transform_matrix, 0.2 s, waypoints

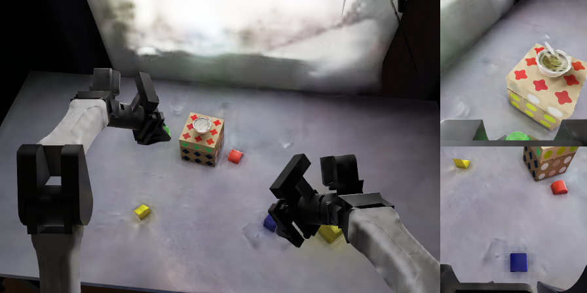R 354 -90 68, 28 59 -75, 90 -44 -2, 59. L 552 234 47, 41 -73 -54, -88 -48 -1, 25. Camera -4 2 834, 57 9 -82, 17 -99 1
right matrix: 0.341 0.898 0.279 0.354 0.673 -0.440 0.595 -0.090 0.656 -0.015 -0.754 0.068; gripper: 0.059
left matrix: 0.250 -0.876 0.412 0.552 -0.479 -0.481 -0.734 0.234 0.842 -0.014 -0.540 0.047; gripper: 0.025

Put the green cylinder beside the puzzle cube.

right matrix: 0.342 0.898 0.279 0.354 0.674 -0.441 0.593 -0.090 0.655 -0.015 -0.755 0.068
left matrix: 0.240 -0.892 0.382 0.551 -0.478 -0.452 -0.753 0.228 0.845 -0.002 -0.535 0.031; gripper: 0.014
